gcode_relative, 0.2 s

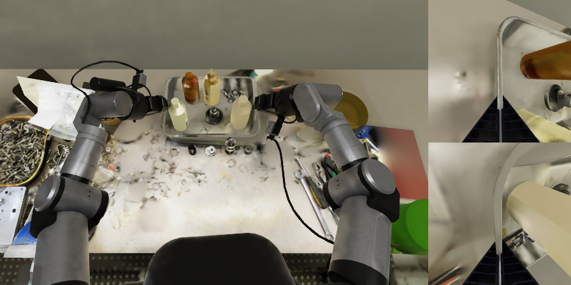R 586 -206 34, 28 42 -86, 7 89 46, 5. L 612 114 36, 43 -44 -79, -6 -88 46, 5. Camera 145 -24 866, 36 -3 -93, -8 -100 0

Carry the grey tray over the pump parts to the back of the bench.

T1 G91 G1 X0.6 Y-0.3 Z-2.3 A0.0 B0.0 C0.0 S0.0
T2 G91 G1 X0.2 Y-0.4 Z-2.5 A0.0 B0.0 C0.0 S0.0
